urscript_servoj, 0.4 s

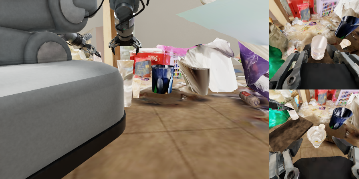R joints -111 47 10 133 17 -21 10, 243 -91 272, 63 42 -65, 54 -84 -1, 100. L joints 62 -23 35 -122 -54 -8 -46, 361 201 250, 81 -15 -57, -18 -98 1, 48. Camera -476 -579 323, 83 50 -25, 52 -85 0
servoj([-1.9397, 0.8160, 0.1734, 2.3279, 0.3050, -0.3744, 0.1715]) # right
rq_move(3) # right
servoj([1.0896, -0.3949, 0.6141, -2.1313, -0.9450, -0.1408, -0.7963]) # left
rq_move(135) # left

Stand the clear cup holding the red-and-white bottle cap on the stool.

servoj([-1.9175, 0.8261, 0.1560, 2.3065, 0.3007, -0.3719, 0.1701]) # right
rq_move(0) # right
servoj([1.0932, -0.4073, 0.6201, -2.1127, -0.9289, -0.1542, -0.7968]) # left
rq_move(142) # left
